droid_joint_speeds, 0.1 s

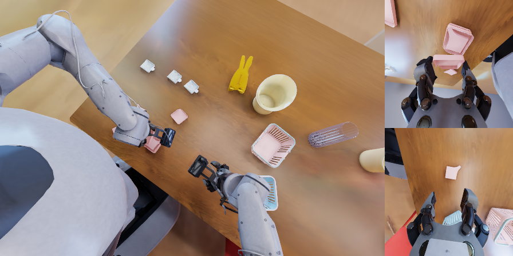R joints -25 -23 2 -111 -49 -46 35, 289 -185 101, -8 41 -91, 98 20 0, 65. L joints 27 -58 10 -119 41 32 -87, 199 107 83, 2 13 -99, -87 -49 -8, 62. Camera 223 -144 847, 18 18 -97, 73 -68 1

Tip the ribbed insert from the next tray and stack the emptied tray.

[0.00, 0.00, 0.00, 0.00, 0.00, 0.00, 0.00, 0.46, -0.49, -0.64, 0.36, 0.53, -0.79, -0.14, -0.04, 0.60]
